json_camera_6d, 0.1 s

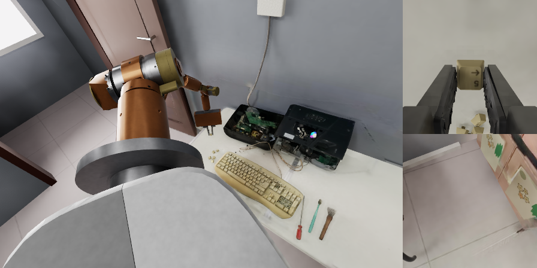R 851 579 340, 74 20 64, 41 62 -67, 84. L 58 -6 1203, 16 83 53, 98 -9 -15, 14. Base. Head 65 56. Camera 952, -18 -64 -74
{"right": {"position": [0.851, 0.579, 0.340], "rotation": [0.535, -0.757, -0.375, 0.412, 0.621, -0.667], "gripper": 0.084}, "left": {"position": [0.058, -0.006, 1.203], "rotation": [0.073, -0.544, 0.836, 0.984, -0.095, -0.148], "gripper": 0.014}, "base": [0.000, 0.000, 0.000], "head": [1.138, 0.969]}

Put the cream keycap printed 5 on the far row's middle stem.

{"right": {"position": [0.851, 0.579, 0.340], "rotation": [0.534, -0.758, -0.375, 0.413, 0.621, -0.667], "gripper": 0.084}, "left": {"position": [0.068, -0.003, 1.185], "rotation": [0.078, -0.550, 0.832, 0.984, -0.091, -0.153], "gripper": 0.011}, "base": [0.000, 0.000, 0.000], "head": [1.137, 0.969]}
